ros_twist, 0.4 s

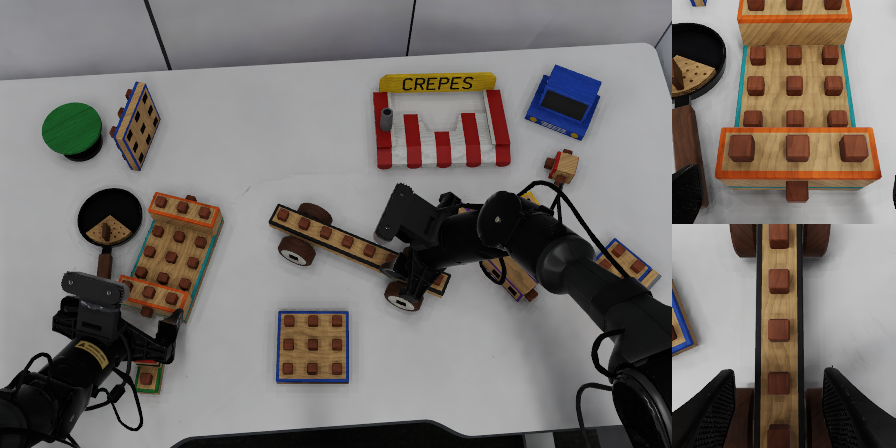R 350 -112 92, 23 47 -85, 89 -46 -2, 45. L 305 223 66, 67 -23 -71, -32 -95 0, 99. Camera 24 -13 940, 40 -2 -92, -6 -100 0

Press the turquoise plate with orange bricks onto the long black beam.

right_twist: {linear: {x: 0.000, y: 0.000, z: 0.000}, angular: {x: 0.00, y: 0.00, z: 0.00}}
right_gripper: {position: 0.045}
left_twist: {linear: {x: 0.021, y: -0.009, z: -0.023}, angular: {x: 0.00, y: -0.01, z: -0.02}}
left_gripper: {position: 0.099}
